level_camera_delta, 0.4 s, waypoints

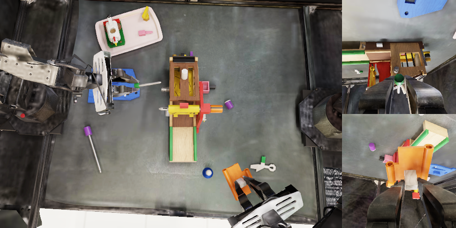R 162 641 -3, -25 80 54, -89 3 -45, 14. L -103 700 260, 69 71 16, -11 -11 99, 15. Camera 863, 0 97 25, 100 0 0

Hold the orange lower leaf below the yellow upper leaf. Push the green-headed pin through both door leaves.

R477513514513487491486 L493536464492507519485
